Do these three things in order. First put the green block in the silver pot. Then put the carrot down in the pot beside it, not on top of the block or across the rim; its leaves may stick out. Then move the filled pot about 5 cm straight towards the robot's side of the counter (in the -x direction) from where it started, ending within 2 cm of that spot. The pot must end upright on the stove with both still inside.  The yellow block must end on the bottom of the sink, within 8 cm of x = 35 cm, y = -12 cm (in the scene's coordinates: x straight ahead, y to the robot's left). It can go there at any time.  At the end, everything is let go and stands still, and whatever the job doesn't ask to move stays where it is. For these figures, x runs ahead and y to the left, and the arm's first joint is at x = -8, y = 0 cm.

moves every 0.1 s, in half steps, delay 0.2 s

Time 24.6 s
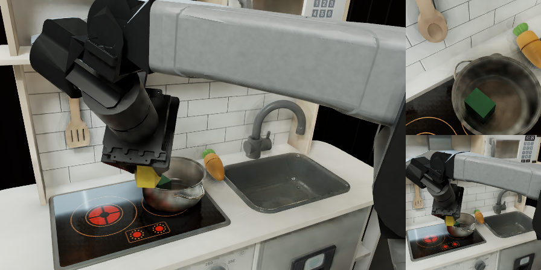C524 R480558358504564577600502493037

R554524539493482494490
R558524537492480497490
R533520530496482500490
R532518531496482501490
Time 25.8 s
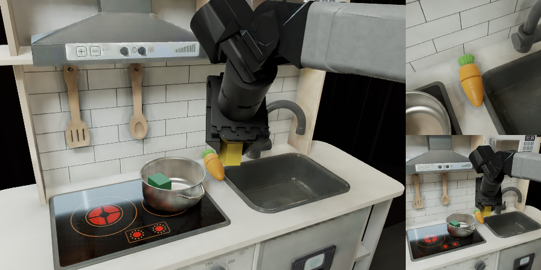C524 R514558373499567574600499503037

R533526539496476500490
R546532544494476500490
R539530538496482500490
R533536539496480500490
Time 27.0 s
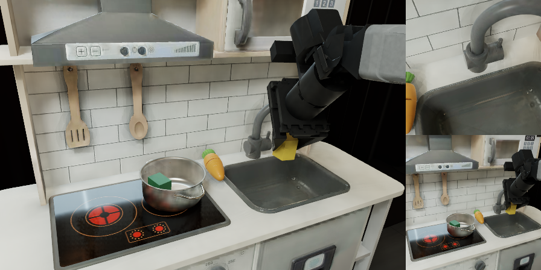C524 R537566389490569571599500514036

R491600547498490501490
R488608550500492500490
R492602540497492499490
R495596530496494500490
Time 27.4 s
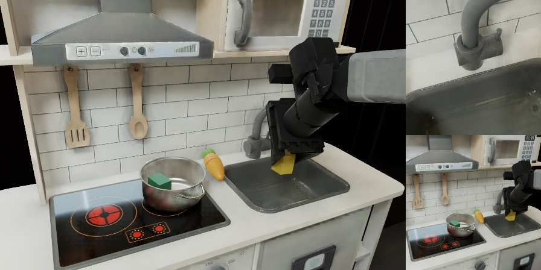C524 R538574393489570571599500515036

R495582530498494501490
R494578528500494500490
R495582521497494499490
R497576514496494500490
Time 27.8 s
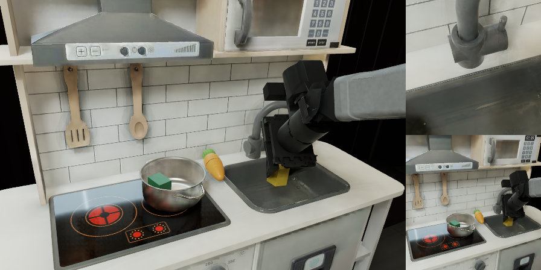C524 R538583397489570571599500515036

R497570510496494500490
R497566510496494500490
R498568507493494498490
R498572505493494498490
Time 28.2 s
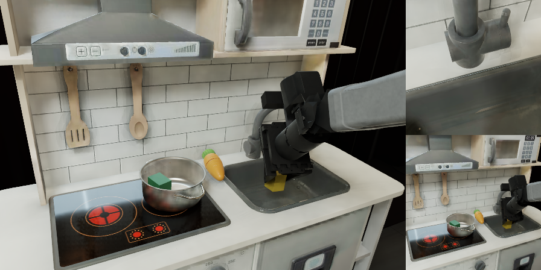C524 R537587398489569572599500515036

R499574503491494499490
R500572500491494499490
R500566500493494498490
R500560500493494498490
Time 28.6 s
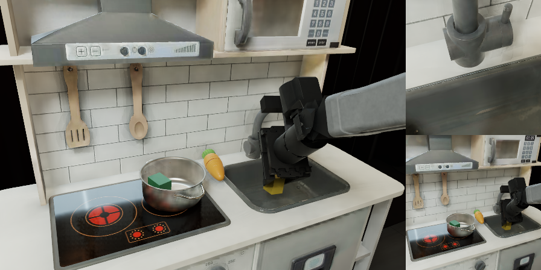C524 R537589399489568572599500515036

R497556499493494498490
R498552501493494498490
R497554499493494498490
R499554498491494499490
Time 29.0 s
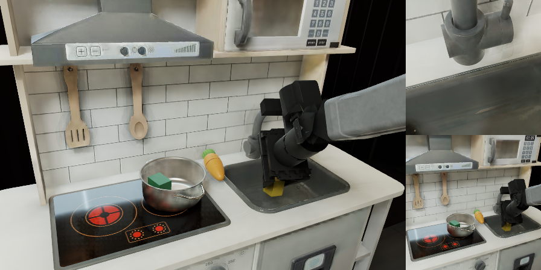C524 R537590399488568572599501515036

R500550496490496497520
R500532496493496498520
R498508501500498500519
R499496503
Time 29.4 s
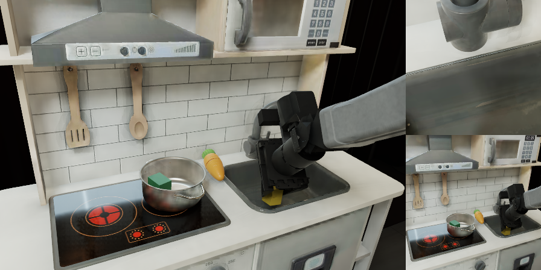C524 R537597399488571569599500517046

R499496503
hold
hold
hold
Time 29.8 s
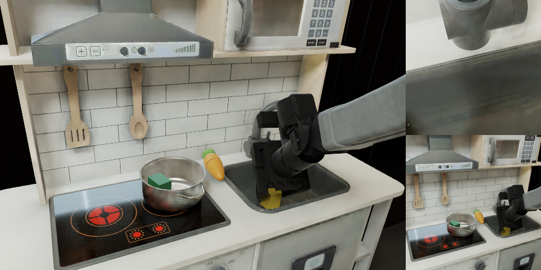C524 R537597399487570570598501518056

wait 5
R503478497
R502458495
R504418490
R504376490
R500338483507490502500
R499326470510478504500
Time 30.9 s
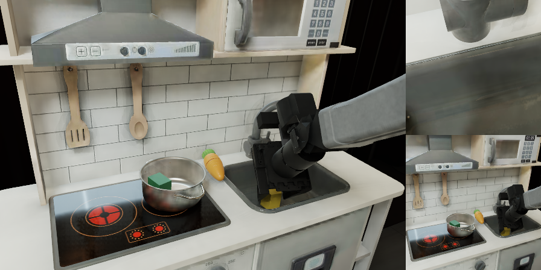C524 R537596398487573567598500518056

R479368448507470502500
R460414432503464501500
R449454430497464499500
R437478435496468500494
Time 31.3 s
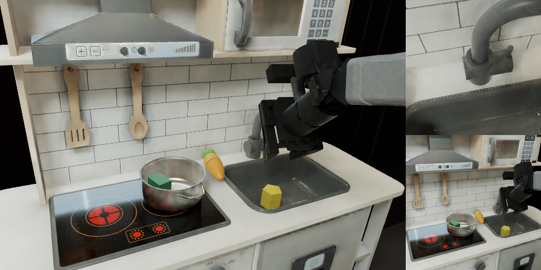C524 R537570395480566573596500527056

R438490441496472500494
R447496448497478499500
R458498454497482499500
R467496461499486498500
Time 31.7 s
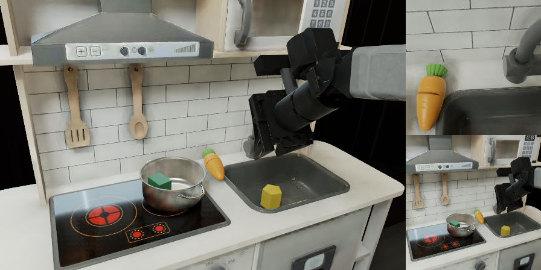C524 R527568389469566569592501540049

R477492468500490500500
R479490474500490500500
R480488478503492501500
R478488477503490501500
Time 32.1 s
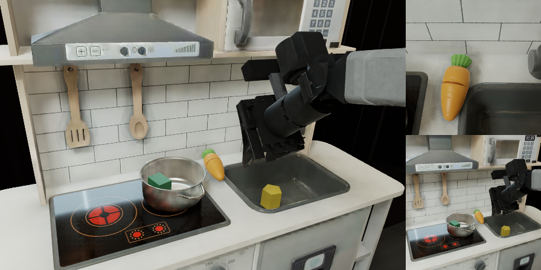C524 R524569385467567567590501544049

R477488475503490501500
R477484479503490501500
R480484482504492500500
R483484485504494500500
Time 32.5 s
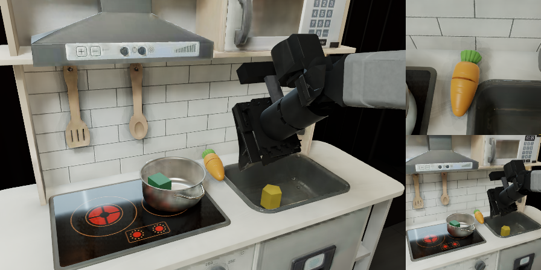C524 R521570383465567565588501547049

R489484487504494500500
R492482490505496502500
R494482491
R494482491
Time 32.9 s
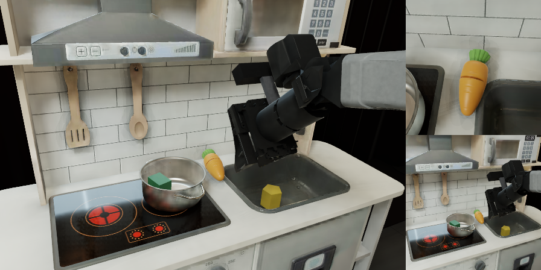C524 R520570382464567565588501548049

R493480494505496502500
R493482494
R494488496
R495496498
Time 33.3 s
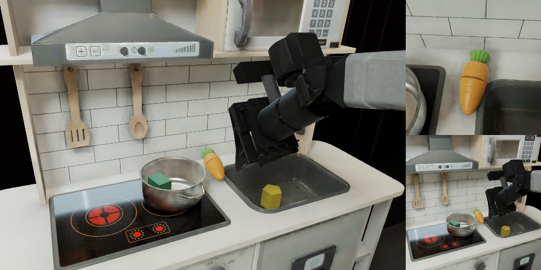C524 R520569381463566565587501549049

hold
hold
hold
hold
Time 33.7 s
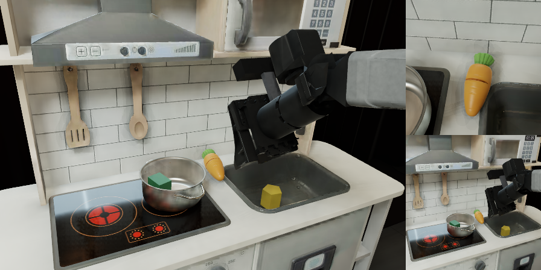C524 R519568381462565565587501550049

R490506519505498502500
R480514536511496506500
R468524560517494510500
R459538576520494513500
R456544584520494513500
R457546586521494515500
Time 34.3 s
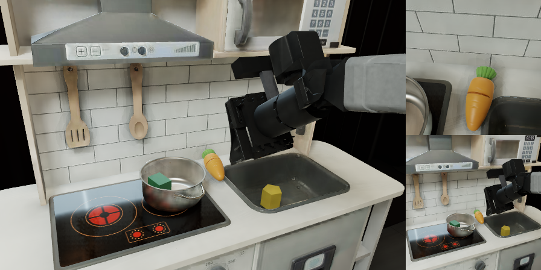C524 R517568385458560569586501551049

R457538586524492516500
R462530582524494516500
R473522562520496512500
R479524551514498509500
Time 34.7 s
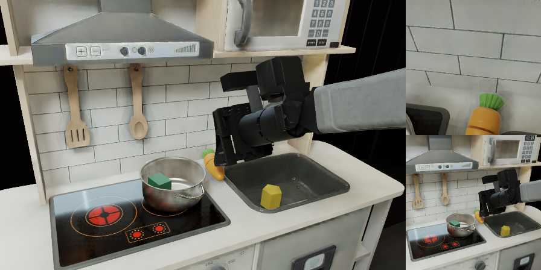C524 R510575396452551572583501555049

R485528543511498506500
R488536539506500504500
R492542533503500501500
R495542526
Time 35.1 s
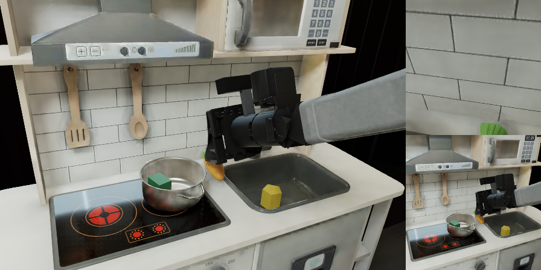C524 R506576402448542574582501557049

R497538525
R498538522
R500540522
R500540522
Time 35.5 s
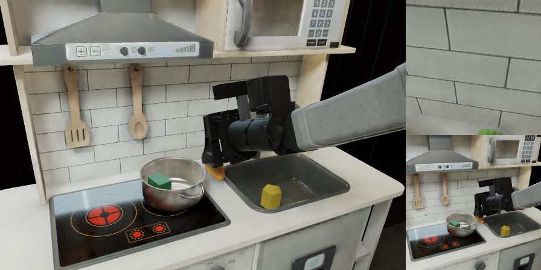C524 R505578405447540575582500557049

R501536519
R502532516
R503524514
R503522514
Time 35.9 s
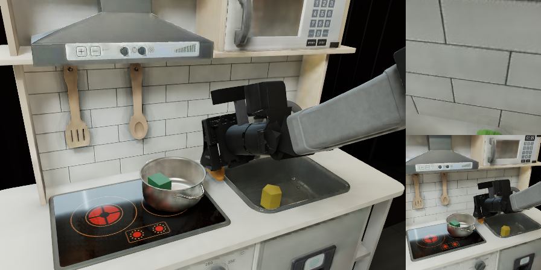C524 R504581406447540575582500557049

R504524511
R504524511
R504522509
R502514506498502501460
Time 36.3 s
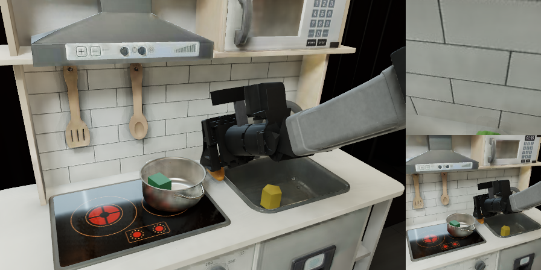C524 R504582407447540575582500557049

R502500506501502502460
R502494506501502502472
R504496505500502500474
R503496503500502500474
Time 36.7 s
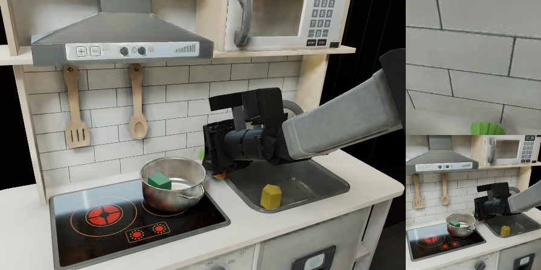C524 R503585407447541574581501558036

R504496505500502500474
R503496503
R503496503
R501496502
R501496502
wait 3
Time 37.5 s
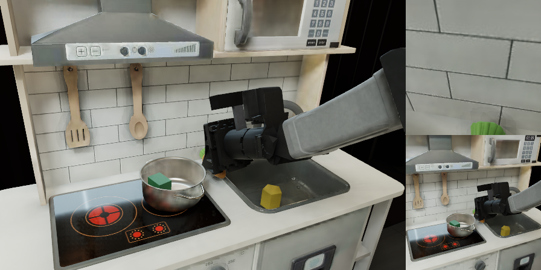C524 R504584408447541574582501558036

hold
R505482491
R507462484500498500490
R513426467500494500490
R517386450501492502490
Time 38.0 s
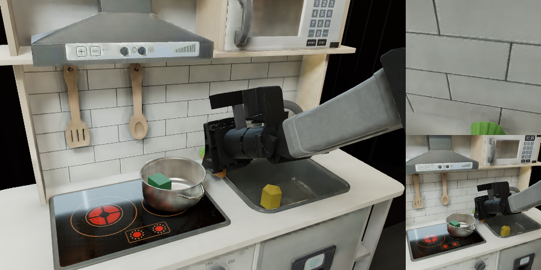C524 R504584407447541574582501558036

R511366420499492496490
R499364395495490493490
R491410381487490488490
R487462374476492482490
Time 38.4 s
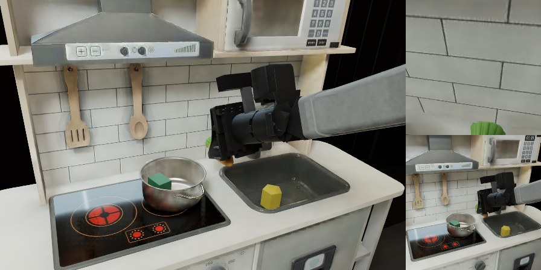C524 R507571402447543574582502558035

R490502377470494478490
R503520411475500480490
R509510419478502483490
R508492428484504487490
